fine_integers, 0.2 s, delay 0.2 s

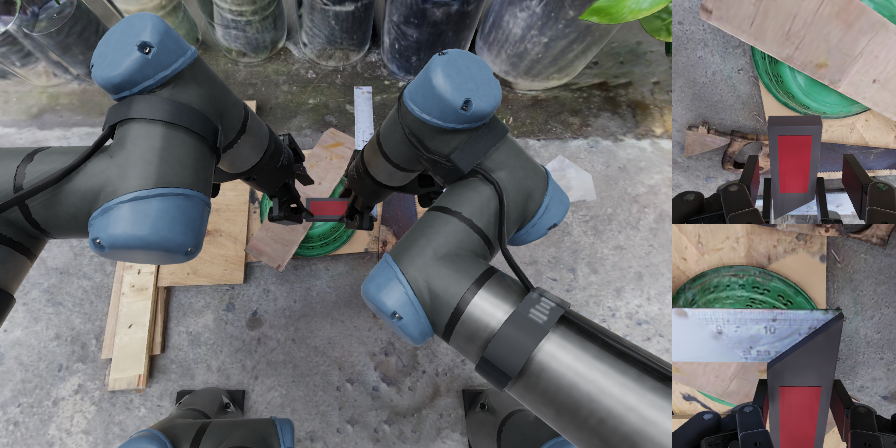R 408 18 199, -1 31 -95, -100 0 0, 44. L 410 86 236, 0 -34 -94, 100 0 0, 57. Camera 211 31 704, 31 1 -95, 0 -100 -1
40766,1805,19860,-20594,20511,3276,4418,41040,8600,23573,20325,20348,-3598,5734

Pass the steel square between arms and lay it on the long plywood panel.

40766,1805,19860,-20601,20511,3281,361,40894,7186,19296,20326,20344,-3595,6599
